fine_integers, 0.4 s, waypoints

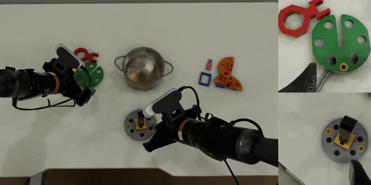R 217 -49 140, 35 44 -83, 64 -76 -13, 26. L 359 183 64, 41 -37 -83, -65 -76 2, 98. Camera 6 -3 885, 37 1 -93, 3 -100 0
21712,-4905,13995,-25850,-8877,-7091,2569,35929,18273,6383,26449,-9634,7911,9767

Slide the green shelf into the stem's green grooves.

19159,-7550,11613,-23486,-11837,-9718,2521,37865,18638,5158,27132,-8883,7892,9840
